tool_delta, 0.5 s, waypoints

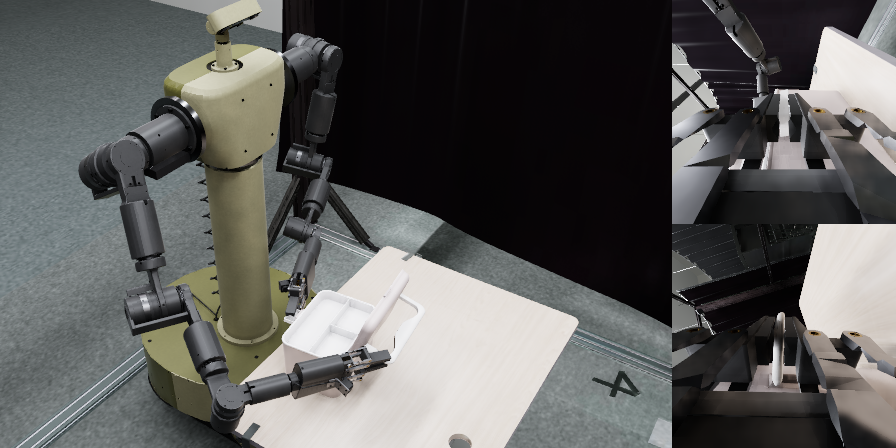R 97 1140 1153, 89 12 43, -23 95 22, 10. L -109 1210 1381, -16 -2 -99, 1 100 -2, 8. Camera 1319, 0 56 83, 100 0 0

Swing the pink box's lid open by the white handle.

R530567514462525565494 L500501500500500500494
